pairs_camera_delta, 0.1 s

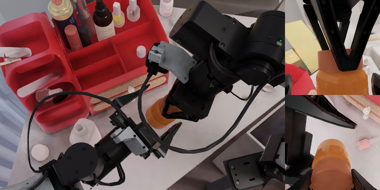R 55 17 611, -47 40 79, 40 -70 59, 44. L 33 25 638, 75 -64 17, 65 76 3, 93. Camera 829, 0 -35 -94

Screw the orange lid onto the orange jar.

R: position x=+10 y=-8 z=+1 rotation rx=-0.5 ry=-0.4 rz=+0.0 grip=-44 | L: position x=-9 y=+10 z=+6 rotation rx=-1.4 ry=-1.5 rz=+0.5 grip=+1
